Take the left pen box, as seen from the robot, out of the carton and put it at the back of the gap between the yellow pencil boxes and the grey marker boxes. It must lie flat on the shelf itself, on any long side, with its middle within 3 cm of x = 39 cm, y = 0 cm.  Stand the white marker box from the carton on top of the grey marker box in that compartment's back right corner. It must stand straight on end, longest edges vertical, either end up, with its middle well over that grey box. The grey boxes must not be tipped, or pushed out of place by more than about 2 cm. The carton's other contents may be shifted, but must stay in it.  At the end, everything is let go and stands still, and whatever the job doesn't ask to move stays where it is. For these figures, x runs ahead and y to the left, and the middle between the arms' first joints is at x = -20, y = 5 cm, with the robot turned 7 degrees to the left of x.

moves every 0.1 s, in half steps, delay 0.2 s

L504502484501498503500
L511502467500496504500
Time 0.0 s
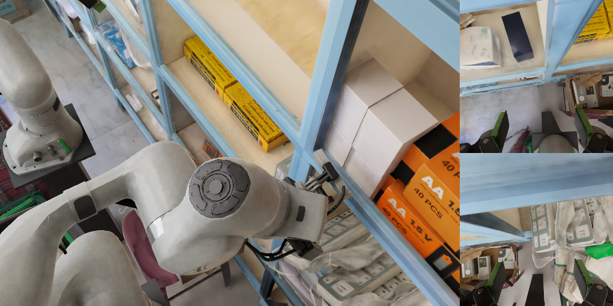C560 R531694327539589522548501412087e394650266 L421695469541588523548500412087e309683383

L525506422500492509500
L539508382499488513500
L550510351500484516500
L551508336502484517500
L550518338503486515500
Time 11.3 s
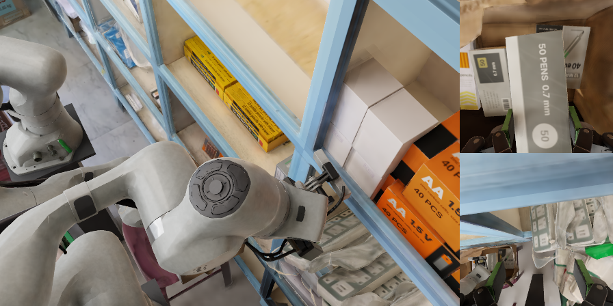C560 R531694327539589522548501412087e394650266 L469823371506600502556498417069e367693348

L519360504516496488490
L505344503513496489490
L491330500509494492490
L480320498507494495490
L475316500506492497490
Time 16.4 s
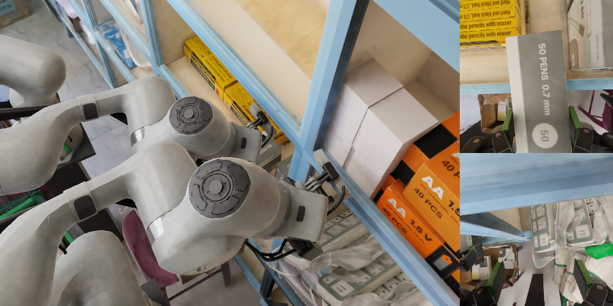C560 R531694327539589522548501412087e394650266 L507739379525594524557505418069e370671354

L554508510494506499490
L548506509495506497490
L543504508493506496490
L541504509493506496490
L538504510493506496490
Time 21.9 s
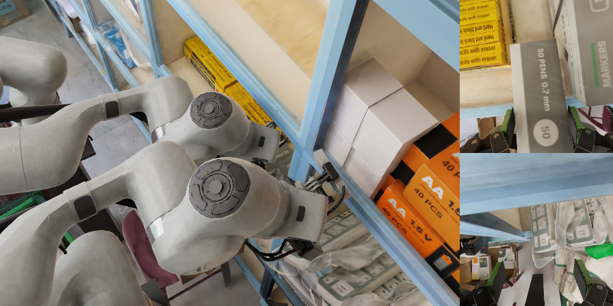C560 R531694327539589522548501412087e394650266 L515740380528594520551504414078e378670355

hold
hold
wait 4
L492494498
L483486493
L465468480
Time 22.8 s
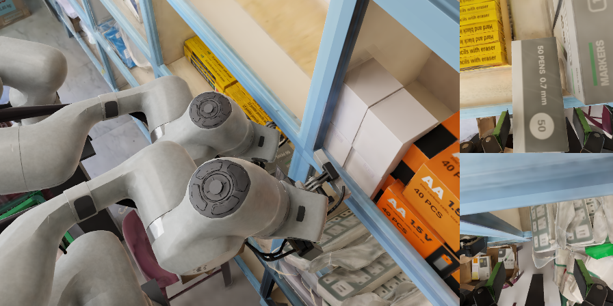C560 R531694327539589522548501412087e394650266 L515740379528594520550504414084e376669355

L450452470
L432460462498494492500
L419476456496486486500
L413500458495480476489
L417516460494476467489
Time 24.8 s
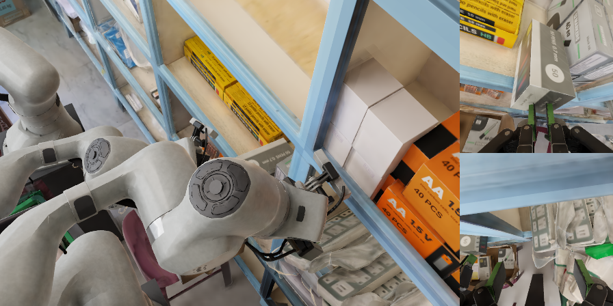C560 R531694327539589522548501412087e394650266 L503742372574565518558452434016e341695354

L561534525497506510500
L564532525495506509500
L566530526495506509500
L567530524494508510500
L567530524494508510500
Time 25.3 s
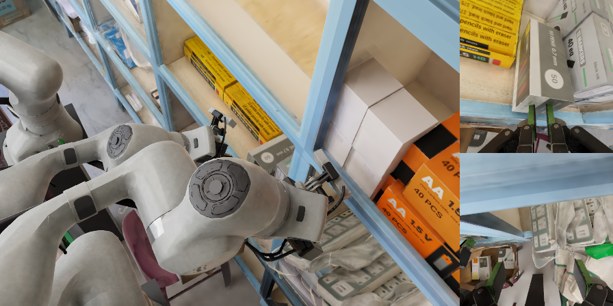C560 R531694327539589522548501412087e394650266 L513744380575564517556453432016e353695350

L567528524492510509500
L569528525491512511500
L570528523491512511500
L570528526491512511500
L563524519491510511500
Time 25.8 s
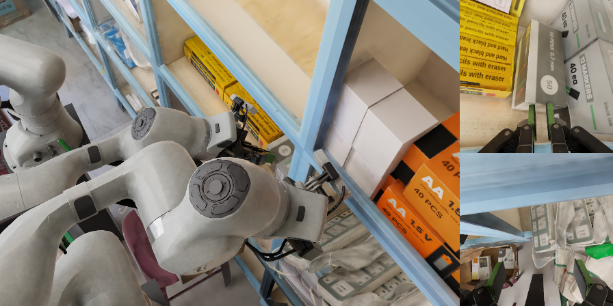C560 R531694327539589522548501412087e394650266 L524744389576564514553454429017e366695348

L555520513492510509500
L539516499491508508500
L525514489492506507500e536472506
L513514482492504507500
L507514479492504507500
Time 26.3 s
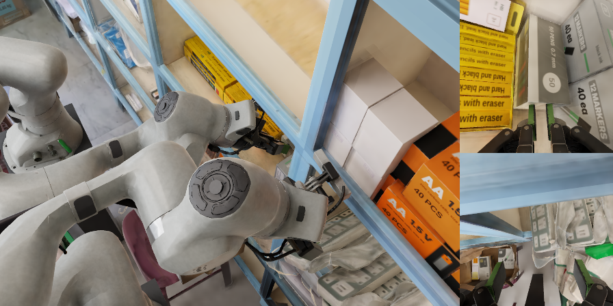C560 R531694327539589522548501412087e394650266 L533746395575565511551455427017e378695347

L506514481492504507500
L506516481492504507500
L505516482492502507500
L504512489492502507500
L503508495495502504500
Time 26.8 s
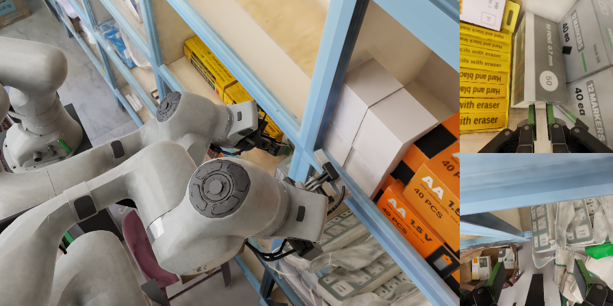C560 R531694327539589522548501412087e394650266 L534747394574566509550454427017e379694348

L500504500
hold
hold
hold
hold
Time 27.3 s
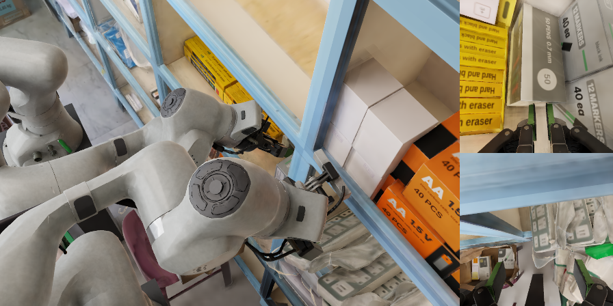C560 R531694327539589522548501412087e394650266 L535747393573568507550453428017e381691348

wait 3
L487496495
L476494486
L443488468
L411482454
L383476443
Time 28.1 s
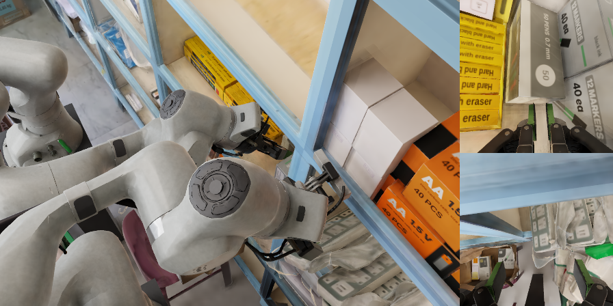C560 R531694327539589522548501412087e394650266 L534748391573568506550453427017e378690348

L366470436
L357462449502494505500
L353456463505496512500
L352440494511496525500e359428563
L350430517515498534500e371428570
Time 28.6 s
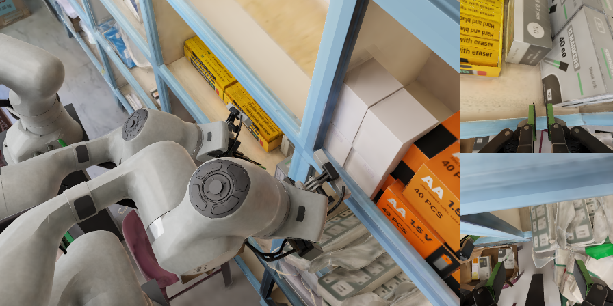C560 R531694327539589522548501412087e394650266 L512743378572569509550458424017e354688352

R483500502497506501500 L349426532518498542500
R468500505496510502500 L349426536520500546500
R423502510491524504500 L351428540522500542500
R383502512485536506500 L356428543522500538500
R349498511482544504500 L366428562518500529500
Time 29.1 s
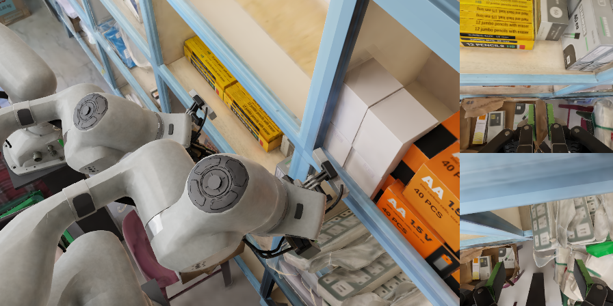C560 R528695328538590519545500411087e391652267 L485728381553582521556484419017e332680363

R334498510481550501500 L372428584514498520500
R333502507482550499500 L379430613509498508500
R341508509484550500500 L381432633507498499500
R358526523487544499500 L382434644506500497500e403566583
R373542538490540501500 L380434651506502494500e405574587
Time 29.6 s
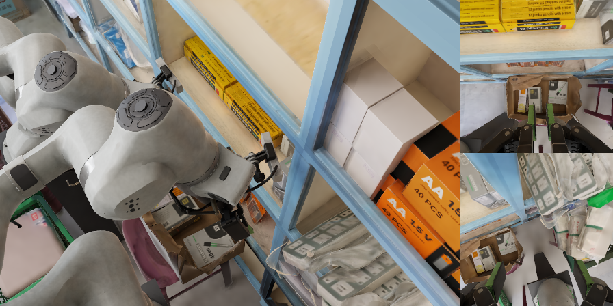C560 R499696333536593495517488402087e381664269 L461715396538588527558500419017e318679375

R393570559493530501490 L384436648503504495500
R409590572496524502490 L386440645500504496500
R423612583499516502483 L397448651498504496500e453566551
R435632590501512503492 L404452657497502501500e473544528
R446644596502510501486 L416464657493502505500
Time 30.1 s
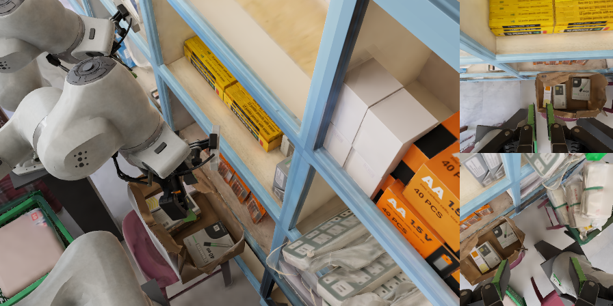C560 R480706343534592483499482402077e375673271 L441704422536589528558501419017e306686386

R451650599501510503493 L427474654490502510500
R452652601502508504486 L446478628491500511500
R448652604502508505492 L463480603494498510500
R448650604502510508486 L481482563498498508500
R449646607502510508492 L492480535501498507500
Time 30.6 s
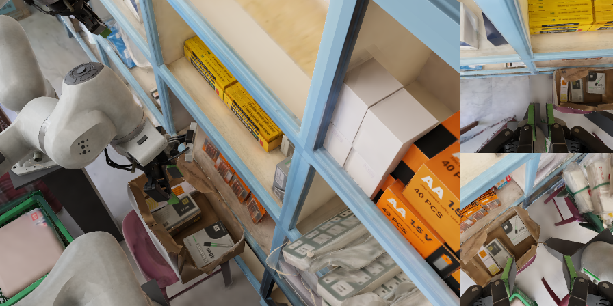C560 R469735363536591482494483402056e375671278 L425700451533592521557498418017e304687389

R455646603503514511484 L499478518
R462648596504516514490 L502478513e504474509
R475654578505518516482 L500478512e501478510
R485658563507520520490 L501480510
R496662544508524523479 L503482506
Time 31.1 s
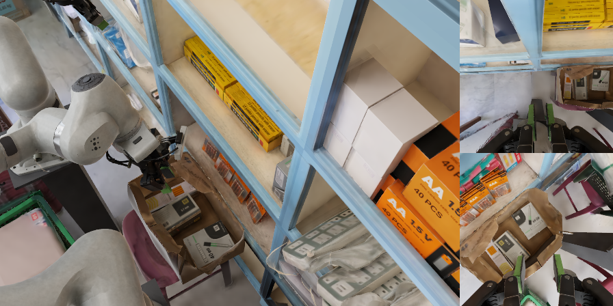C560 R461761378535592481489484402039e376665294 L424700454531593520557499418017e306683387

R503664531510526524488 L503488502
R506664526510526524478 L503494499
R509664526512522523489 L503500499
R513658521512520520483
R519652515511518518492
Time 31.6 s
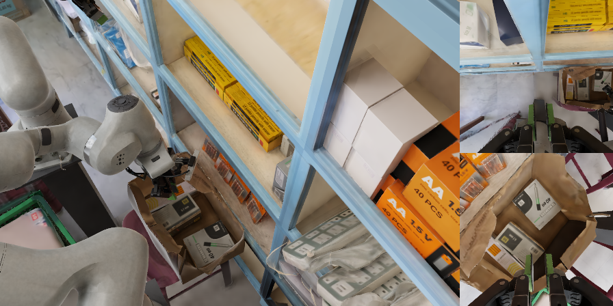C560 R460797384519596481476486404008e381667324 L424697456530593521557501418017e307681388

R528642504510514510492
R538638494510510503500
R544634483508506498500
R547630478506504494500
R544606483504502493500 Le492508509
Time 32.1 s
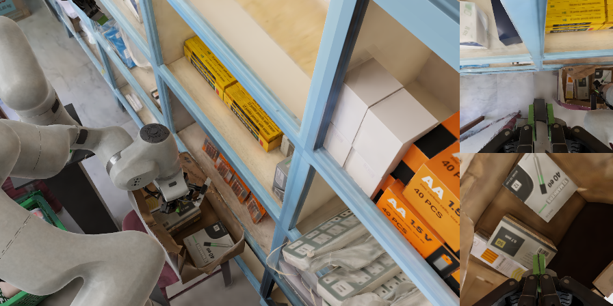C560 R460823384505599487467489406000e387678343 L424697455530593521557500418017e306680388

R540582490504502493500 Le492508509
R534548501504500493500
R527524506505500496500
R523508508
R518502508
